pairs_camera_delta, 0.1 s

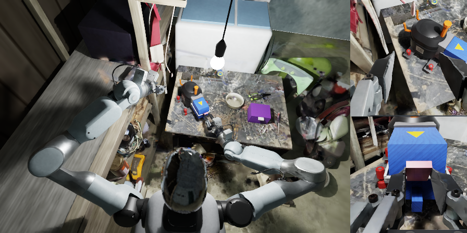R 193 -16 1253, -40 -68 62, 91 -35 21, 26. L -73 -164 1042, 38 -24 89, 87 42 -26, 50. Camera 1188, -1 -52 -85

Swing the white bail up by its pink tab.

R: position x=-3 y=-20 z=-18 rotation rx=-2.7 ry=+1.2 rz=-0.7 grip=-5 | L: position x=+0 y=+0 z=+0 rotation rx=-0.1 ry=+0.0 rz=+0.0 grip=-1
